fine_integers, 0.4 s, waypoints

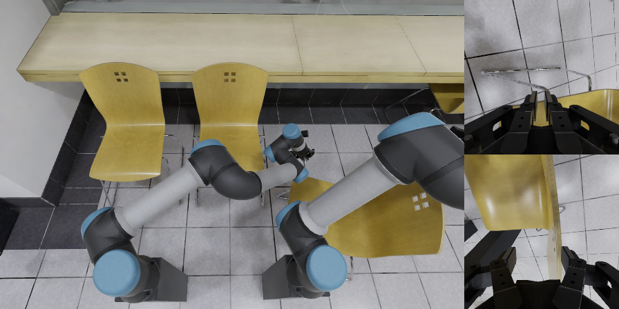R 324 -821 163, -28 28 -92, -26 -94 -21, 56. L 578 -438 -157, 1 -46 -89, -18 -87 45, 11. Camera -81 -11 988, 51 -3 -86, -2 -100 2
32396,-82104,16262,-28350,3268,4628,5561,57813,-43815,-15715,26522,-2433,743,1096

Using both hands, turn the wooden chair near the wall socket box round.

33516,-84642,13792,-28498,1272,6988,5564,56609,-45620,-22379,26392,-2803,776,1073
